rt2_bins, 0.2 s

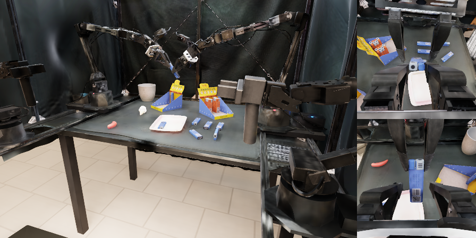R 1 -3 250, 1 80 -60, 100 -1 -1, 46. L 2 29 274, 0 -81 -58, -100 -4 5, 24. Camera -979 -378 350, 89 33 -32, 35 -94 0

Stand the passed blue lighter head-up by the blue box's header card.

0 128 126 128 128 128 128 58 129 129 130 127 128 129 255
